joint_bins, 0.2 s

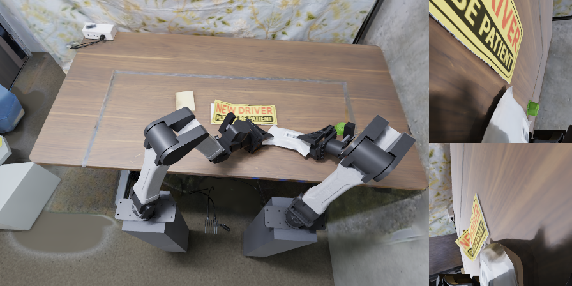R joints -43 104 44 -24 -65 7, 273 -292 35, 65 64 -42, -31 -29 -91, 47. L joints -52 117 47 44 -2 -91, 277 -169 30, 58 -69 -44, 28 -34 90, 46. Camera -177 20 850, 47 1 -88, 5 -100 1

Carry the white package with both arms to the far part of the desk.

128 129 128 129 128 128 10 128 125 128 126 129 128 166
